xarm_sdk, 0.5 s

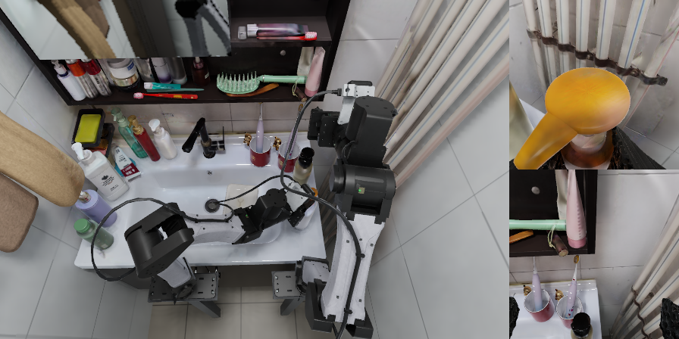R 265 -222 483, 93 -8 -37, -9 -100 0, 94. L 219 -200 159, 48 -81 -33, -86 -51 0, 29. Camera -160 -32 946, 53 -1 -85, -2 -100 -1
right.set_servo_cartesian([264.8, -221.6, 482.7, -179.8, -68.3, -5.4])
right.set_gripper_position(849)
left.set_servo_cartesian([218.7, -199.7, 158.8, 179.4, -70.9, -58.8])
left.set_gripper_position(266)

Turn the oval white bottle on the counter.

right.set_servo_cartesian([264.9, -221.5, 482.8, -179.8, -68.4, -5.4])
right.set_gripper_position(850)
left.set_servo_cartesian([215.2, -197.6, 150.5, 176.6, -71.4, -56.6])
left.set_gripper_position(177)
